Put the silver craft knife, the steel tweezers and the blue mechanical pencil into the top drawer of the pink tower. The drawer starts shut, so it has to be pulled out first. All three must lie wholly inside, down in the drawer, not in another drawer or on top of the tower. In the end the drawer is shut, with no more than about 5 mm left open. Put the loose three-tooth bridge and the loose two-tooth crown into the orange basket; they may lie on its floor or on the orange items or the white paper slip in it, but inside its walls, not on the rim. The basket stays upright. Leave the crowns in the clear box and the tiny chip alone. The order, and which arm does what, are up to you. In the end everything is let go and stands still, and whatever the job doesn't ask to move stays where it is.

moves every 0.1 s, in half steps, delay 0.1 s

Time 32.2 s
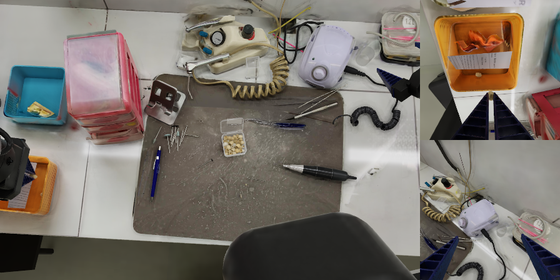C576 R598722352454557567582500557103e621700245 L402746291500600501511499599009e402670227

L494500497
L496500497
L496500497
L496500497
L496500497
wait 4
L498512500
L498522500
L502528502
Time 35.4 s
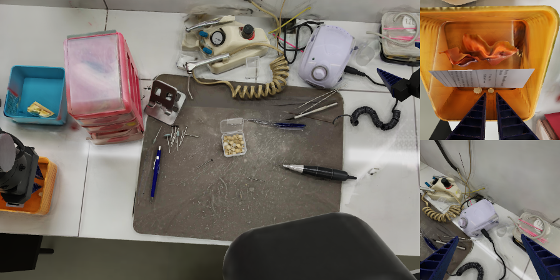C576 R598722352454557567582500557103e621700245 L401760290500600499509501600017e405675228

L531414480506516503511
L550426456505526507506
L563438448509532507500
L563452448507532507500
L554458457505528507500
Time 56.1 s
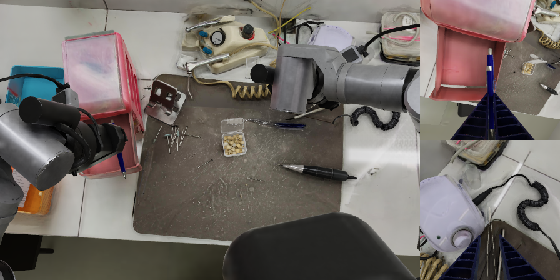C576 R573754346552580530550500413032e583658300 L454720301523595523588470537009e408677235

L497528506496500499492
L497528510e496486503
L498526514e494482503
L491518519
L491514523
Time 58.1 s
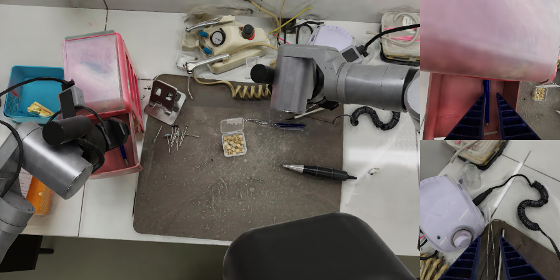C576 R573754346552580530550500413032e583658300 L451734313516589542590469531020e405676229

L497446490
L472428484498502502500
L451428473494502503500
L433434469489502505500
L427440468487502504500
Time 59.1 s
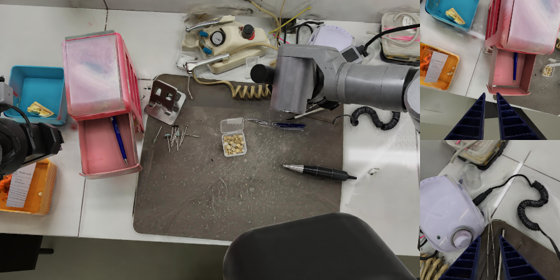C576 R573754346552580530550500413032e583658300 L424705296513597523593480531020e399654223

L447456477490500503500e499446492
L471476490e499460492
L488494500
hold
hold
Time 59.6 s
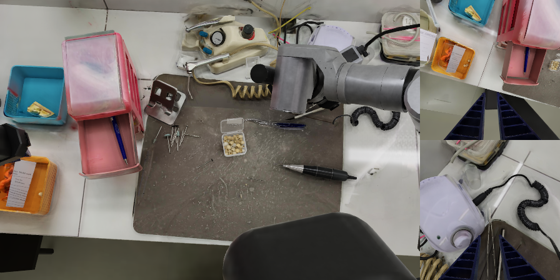C576 R573754346552580530550500413032e583658300 L417699293511598518593483532020e399647222

hold
R498504498500500500488
R496510497500500500488
R496512497500500500493
R496512497
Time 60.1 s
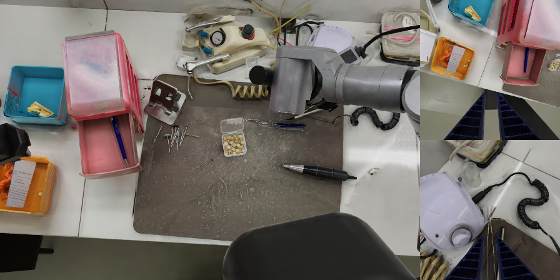C576 R572756346552580529550500413020e583659300 L417699293511598518593483532020e399647222

R498512498
R498512498e504518497
R498510500e504518497
R494512497
R496510499
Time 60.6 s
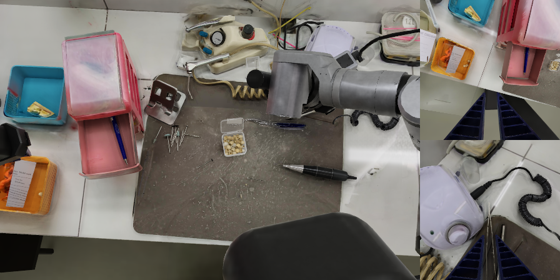C576 R571759345552580529550500413020e582662299 L417699293511598518593483532020e399647222

R496510497
R496510497
R496512497
R498512500
R498512500
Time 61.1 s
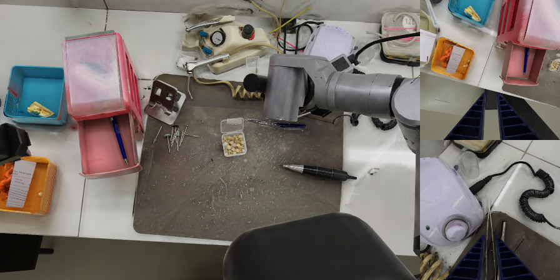C576 R570761344552580529549500413020e581664299 L417699293511598518593483532020e399647222

R498512500
R498512498
R498512498
R498510498
R500510500
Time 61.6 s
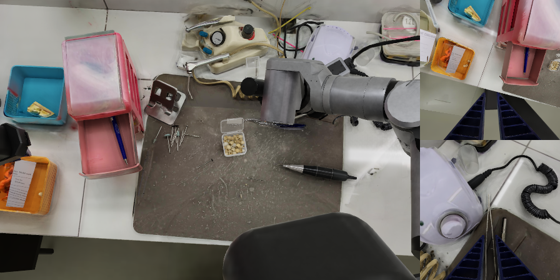C576 R569764344552580529549500413020e579666299 L417699293511598518593483532020e399647222

R502512502
R502512500
R502512500
R502510502
R502510502
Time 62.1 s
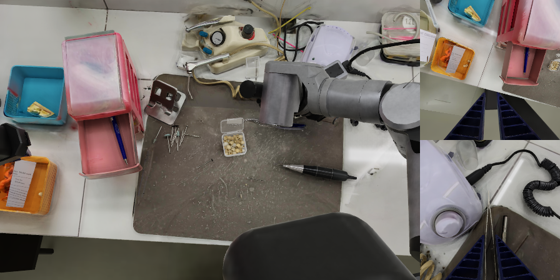C576 R568767344552580529549500413020e578668298 L417699293511598518593483532020e399647222

R502510500
R502510500
R502510502
R502510502e504514497
R502510500e505514495
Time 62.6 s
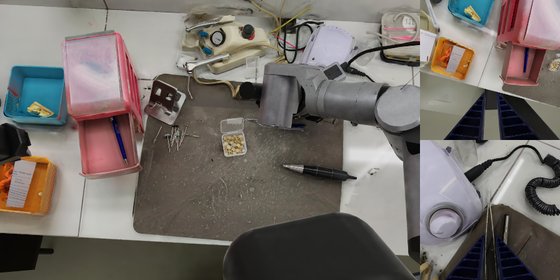C576 R568769344552580530550500413020e577670298 L417699293511598518593483532020e399647222

R500500500
hold
R500498500
hold
hold
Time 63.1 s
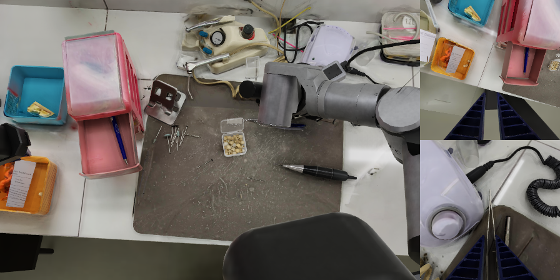C576 R568769344552580530550500413019e578671297 L417699293511598518593483532020e399647222

R500500500502500500480
R500500500502500500480
R502500500500500500489
R502500502500500500489
R502500502500500500489
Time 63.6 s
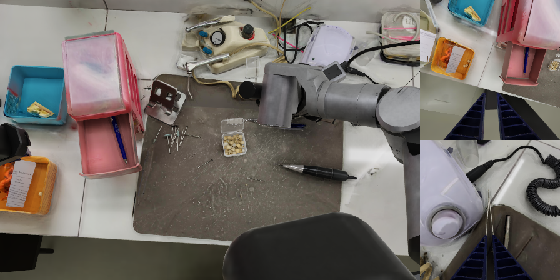C576 R568769344552580530550500413011e579669298 L417699293511598518593483532020e399647222

R495472495500498500490
R489442491500494500490
R465426477499482504490
R443428460497472508490
R434428453495466509490
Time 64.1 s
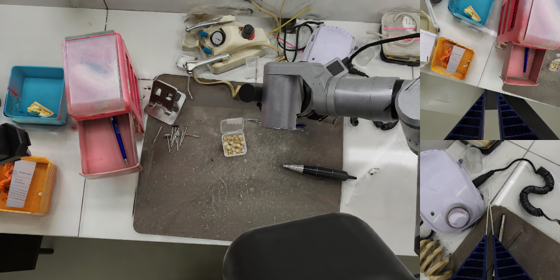C576 R565758341549581533556500417011e582663299 L417699293512598518593483532020e399647222

R434426453495466509490
R436426453497466508490
R436426453497466508490
R438426452495466507490
R438424453497468508490
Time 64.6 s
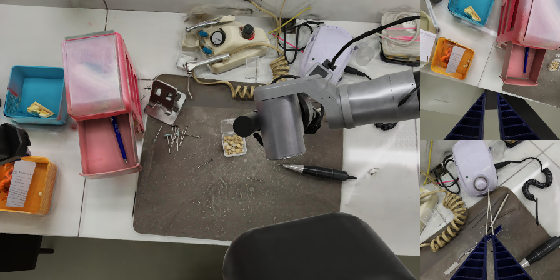C576 R547737327530586542580502440011e587649299 L417699293512598518593483532020e399647222

R437424455497468508490
R437424455497466510490
R437424455497468510490
R436424453497468508490e487444492
R444434462499472508490e487448492
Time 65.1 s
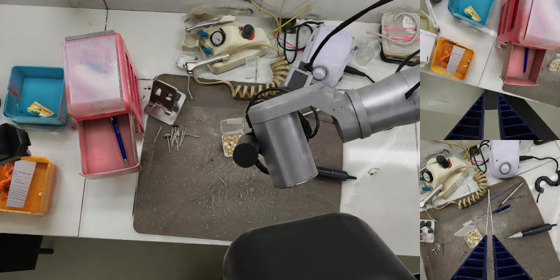C576 R532719315511589544593506465011e586638298 L417699293512598518593483532020e399647222

R452442467499474508490
R474468482499486504490
R490488497
hold
hold
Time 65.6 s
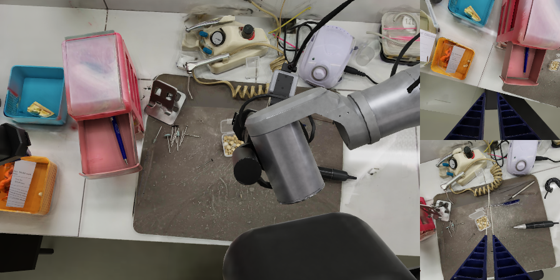C576 R526712311503590544596509475011e583632297 L417699293512598518593483532020e399647222

R488500498498496500490e492500501
R459506493494486501490e473498503
R417510485489476505490e451496504
R386514481485466506490e431496503
R362512476485458508490e417494499
R346510474489454511490e408494492
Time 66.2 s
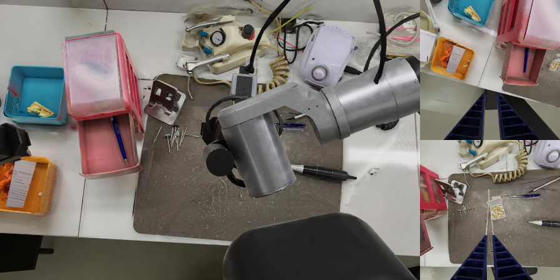C576 R503715306489594533599511500011e571631297 L417699293512598518593483532020e399647222

R340504471492454513490e405494486
R344500472496456516490e410496480
R354496475502460516490e419496475
R376494480504466515490e429498475
R405492484504474513490e448498479
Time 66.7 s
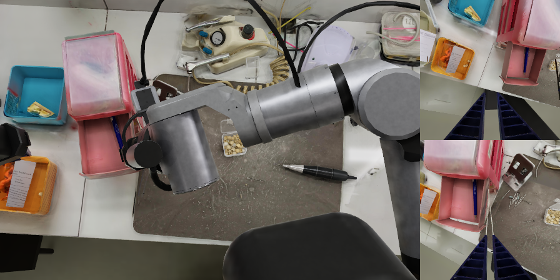C576 R464715297466591521589524539011e551630294 L417699293512598518593483532020e399647222

R444494495503486508490e470498486
R480498499e489500494
R496500501
hold
hold
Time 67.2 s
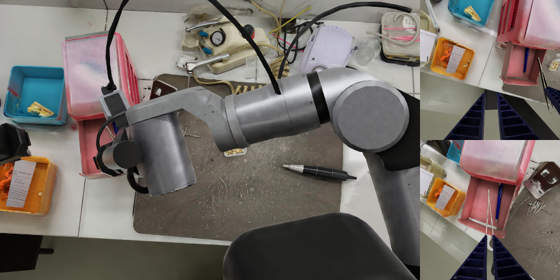C576 R457714297461590520585527545011e545631291 L417699293512598518593483532020e399647222

hold
R492508501
R484516500
R480520499
R480520501e486534502
R481520504e488538502
R482520500
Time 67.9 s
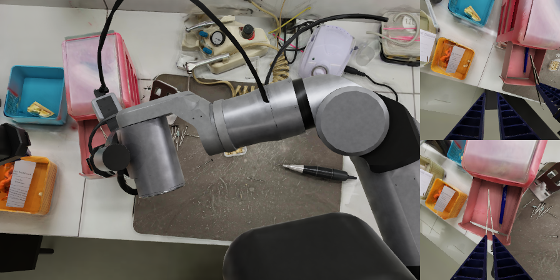C576 R453718297461590521585527545011e541635290 L417699293512598518593483532020e399647222

R485520504
R489522509
R490524513498500500490
R490524515
R490520517
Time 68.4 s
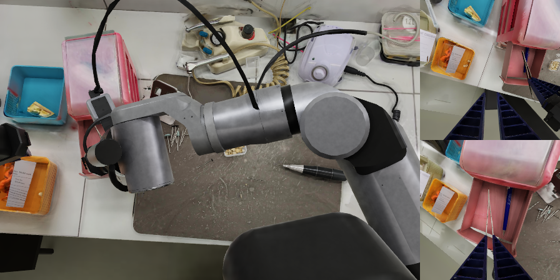C576 R449724299461590520585527545011e538641290 L417699293512598518593483532020e399647222

R489516519
R487512521
R487510522
R485508522
R485506522
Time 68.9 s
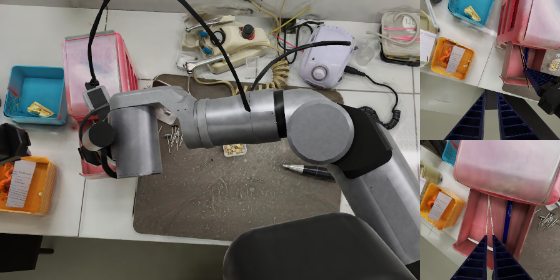C576 R446727305461590520585527545011e535645288 L417699293512598518593483532020e399647222

R487506521502500500490
R487508521504500503490
R490512517505500505490
R492516515509502505490
R495520507515500508490
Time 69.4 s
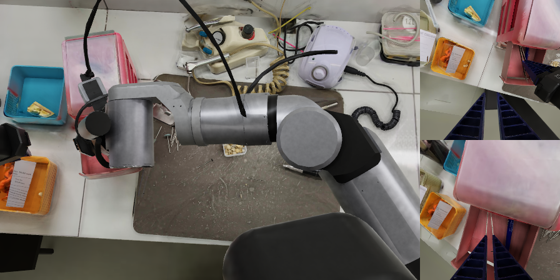C576 R443729309459588523585527546011e533648287 L417699293512598518593483532020e399647222

R498522502519498511490
R502520498519498511490
R503518496517498510490
R499510492510496503514
R495502489502496500513
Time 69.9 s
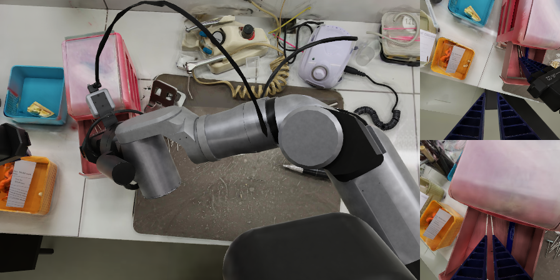C576 R442733310451579536582528550013e535647288 L417699293512598518593483532020e399647222

R493496495500500500510
R496498497
R505472495
R511448491
R531432496500508500507
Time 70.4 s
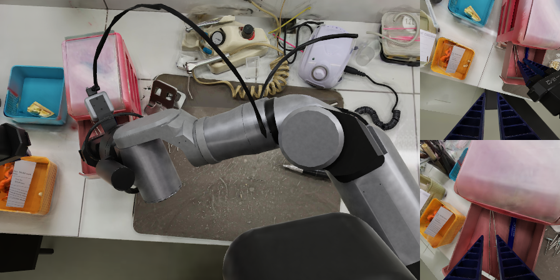C576 R443728309451579536582528550023e537643289 L417699293512598518593483532020e399647222

R551430497500516498507e540458517
R566436505501522496500e544464518
R572444503499526496500
R568454507499524494500
R554460505499518496500
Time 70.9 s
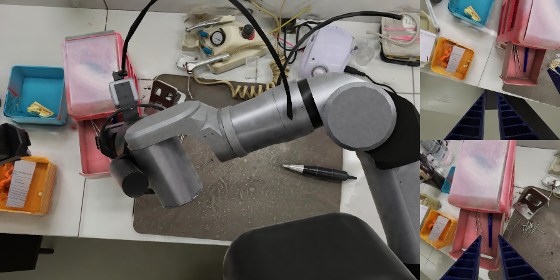C576 R460713311463581545592525531029e545634292 L417699293512598518593483532020e399647222

R528478502500510498500e519498509
R508492499e507510507
R499504494
R499500496
R500500498
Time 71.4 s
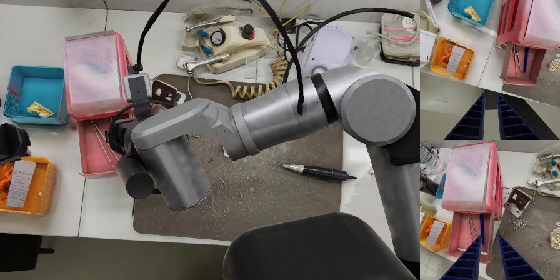C576 R463710311466582547593524527029e549633293 L417699293512598518593483532020e399647222

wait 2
R514510516496510499500e507508505
R557538560490536499500e522532517
R620578613486572498500e544560530
R688620638485598492500e562584532
R750654624484614484500e573602528
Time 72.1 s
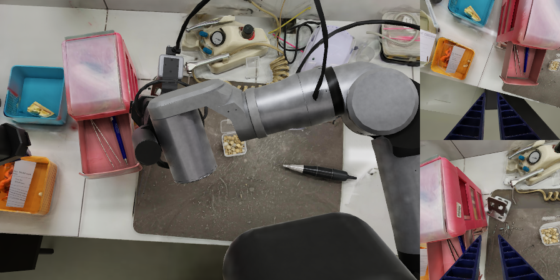C576 R480721327484585550597524490029e554640296 L417699293512598518593483532020e399647222

R665600566489570489500e547564514
R685600536492570483500e550564506
R753622521495596475500e566584501
R696592510495566477500e553562499
R664570483497552477500e541552493
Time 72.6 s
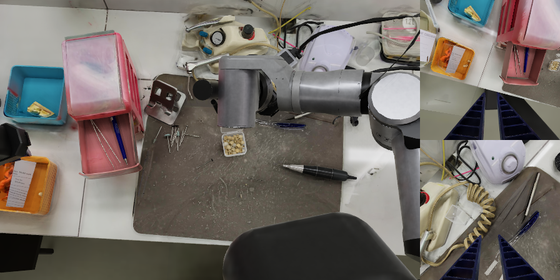C576 R540753341538586534559506420029e570661299 L417699293512598518593483532020e399647222

R677564473501560476500e544552490
R661554471499548476500e542544489
R558520487499516490500e515516496
R508504497
hold
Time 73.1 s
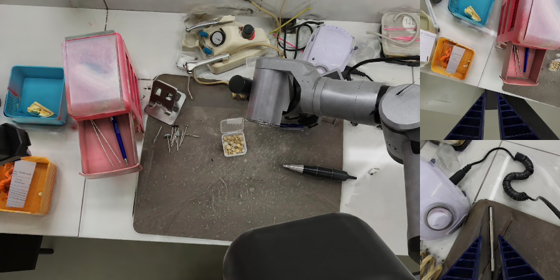C576 R566762337557580520534500406029e577670298 L417699293512598518593483532020e399647222

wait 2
R502510500500500500492
R506518499500498500492
R508524497500498500495
R506526497
R504522499
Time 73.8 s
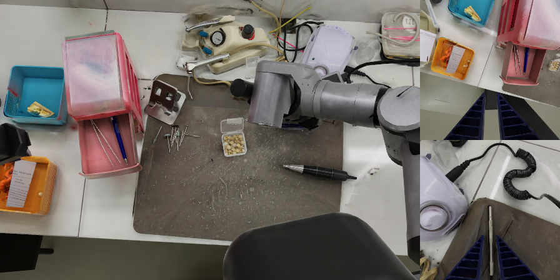C576 R566766337556580521534500406022e577671297 L417699293512598518593483532020e399647222

R504520501
R502514500
R502510498
R502506500500500500478
R502504500500500500478
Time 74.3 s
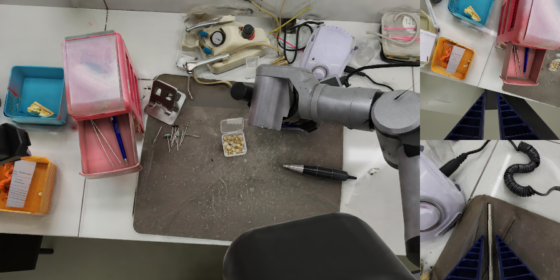C576 R566769337556580521534500406010e576673297 L417699293512598518593483532020e399647222

R502504498500500500490
R500504498500500500492
R500504498500500500492
R500502498500500500492
R491474493500496502492
R479444489500492502492
R448428483499478506492
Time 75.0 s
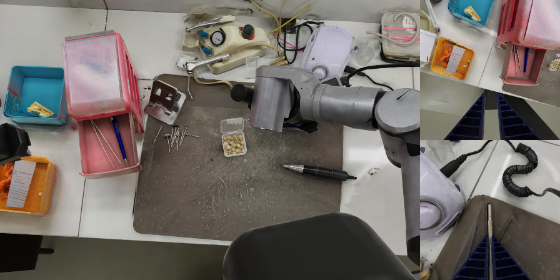C576 R565764335555580522537500407008e577670298 L417699293512598518593483532020e399647222

R419434471498468512492
R408436464498464512492
R410434466498464512492
R410434466498464512492
R414432467500464512492e479444507
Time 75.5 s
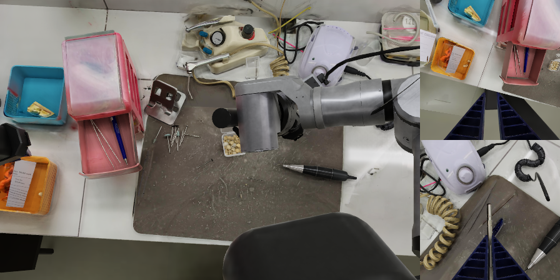C576 R543748327538586535563503422008e577659300 L417699293512598518593483532020e399647222

R412434464500464512492e475440505
R413434468501464510492
R410434466498464512492
R408432464500464512492
R417440469500468512492
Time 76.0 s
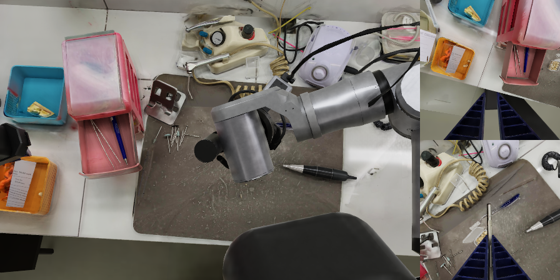C576 R521731318517589543583510446008e572648301 L417699293512598518593483532020e399647222

R431450473499472510492
R461472487499486506492e486472496
R487490494e490482497
R502498502
hold
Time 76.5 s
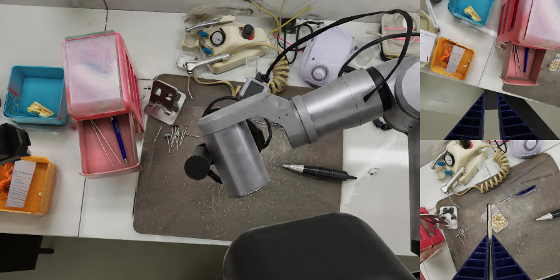C576 R512725314508590543589514456008e568643300 L417699293512598518593483532020e399647222

hold
R490498501500498500492e494498499
R466496496497488504492e484498498
R431494489495476507492e474498497
R401490485492466511492e462498495
R378484480492460513492e453498492
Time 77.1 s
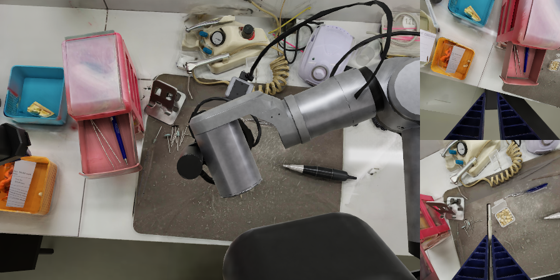C576 R500724312497591540595516471008e564642299 L417699293512598518593483532020e399647222

R366476476494456515492e449498489
R361470470495452520492e449496487
R367466468497454520492e453496486
R377464468500460518492e455498486
R395464470502466518492e461498487
